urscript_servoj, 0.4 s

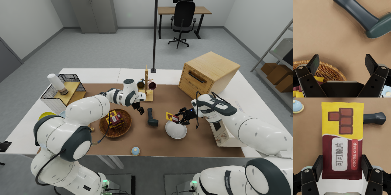R joints 4 -19 -3 -151 58 122 -118, 400 -209 141, 5 74 -68, 100 -7 -1, 66. L joints -24 4 -7 -121 -10 127 22, 487 99 115, -3 -12 -99, -71 -69 11, 87. Camera -81 17 964, 65 1 -76, 1 -100 -1
servoj([0.0744, -0.3395, -0.0444, -2.6354, 1.0044, 2.1235, -2.0516]) # right
rq_move(63) # right
servoj([-0.4246, 0.0719, -0.1178, -2.1064, -0.1691, 2.2207, 0.3877]) # left
rq_move(1) # left

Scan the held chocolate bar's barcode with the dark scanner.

servoj([0.0865, -0.3414, -0.0934, -2.6186, 1.1321, 2.0489, -2.1300]) # right
rq_move(178) # right
servoj([-0.5029, 0.1721, -0.1266, -1.9876, -0.0514, 2.2025, -0.1463]) # left
rq_move(0) # left
